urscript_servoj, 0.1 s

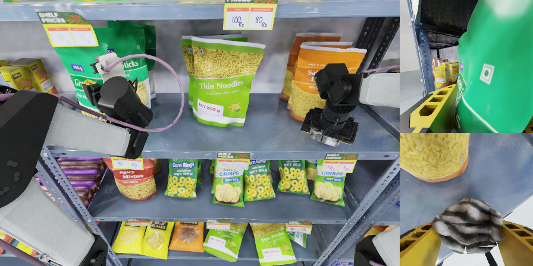R joints 3 86 63 -40 21 30, 359 -317 38, 45 -32 -83, -53 -85 4, 76. L joints -17 85 37 76 -63 23, 364 327 207, 64 74 22, 75 -66 3, 39. Camera -137 47 427, 79 3 -62, 2 -100 -1
servoj([0.0597, 1.4990, 1.1078, -0.6993, 0.3585, 0.5209]) # right
rq_move(50) # right
servoj([-0.2881, 1.4804, 0.6406, 1.3277, -1.0975, 0.4079]) # left
rq_move(149) # left

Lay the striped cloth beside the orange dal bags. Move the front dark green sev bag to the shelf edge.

servoj([-0.0764, 1.4577, 1.0629, -0.5927, 0.2159, 0.2933]) # right
rq_move(70) # right
servoj([-0.3217, 1.4936, 0.6050, 1.4161, -1.1289, 0.4436]) # left
rq_move(165) # left
